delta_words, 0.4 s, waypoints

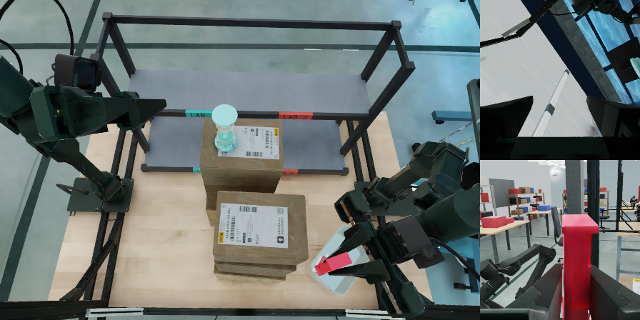R 151 457 43, -95 -9 -31, -32 4 95, 13. L -123 331 238, 95 -31 0, 25 78 57, 79. Camera 1028, 2 90 43, 100 -3 0

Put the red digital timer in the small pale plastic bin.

R right 32 down 238 near 46 tipaway 25 ccw 14 tipright 29 close 12 L right 0 open 1
